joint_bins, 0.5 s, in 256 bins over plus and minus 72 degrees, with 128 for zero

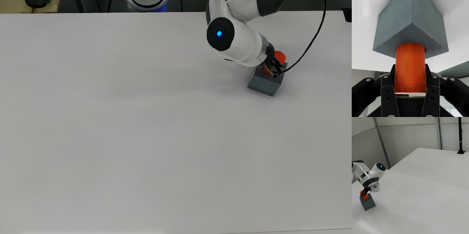R joints 14 22 12 -103 46 119 67, 517 420 112, -27 66 -71, -92 -38 0, 46. Camera 1044 74 865, -41 4 -91, 2 100 3

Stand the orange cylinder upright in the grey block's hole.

127 128 130 128 127 128 128 15
